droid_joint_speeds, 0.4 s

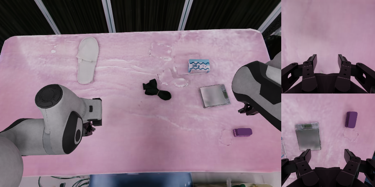R joints -1 -1 -12 -138 5 135 21, 468 -350 183, -1 7 -100, -99 -12 0, 71. L joints 2 -4 -9 -160 -11 159 42, 383 206 94, 3 -6 -100, -99 -12 -2, 46. Camera 216 -15 858, 37 4 -93, 5 -100 -2

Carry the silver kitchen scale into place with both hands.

[-0.21, 0.77, 0.08, 0.63, 0.30, 0.06, -0.44, 0.31, -0.27, 0.30, -0.20, 0.42, -0.02, -0.03, -0.48, 0.60]
